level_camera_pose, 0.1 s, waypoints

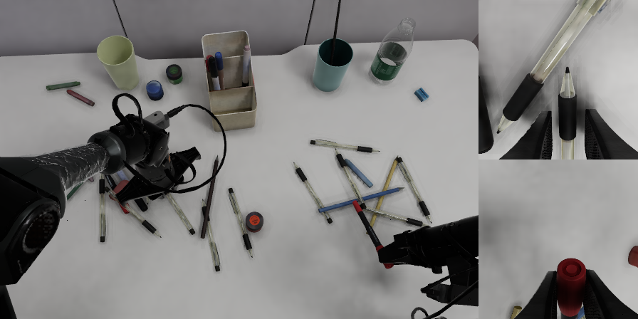R 254 758 143, -66 75 -5, -75 -66 -1, 14. L -141 824 286, 0 100 -1, 83 0 56, 20. Camera 838, 0 92 39, 100 0 0
R563690286434575495425434499014 L465706321500600499583500556020

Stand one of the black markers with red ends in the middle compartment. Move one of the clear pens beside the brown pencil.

R563688286433574494426433499000 L465706322501600500582499557020
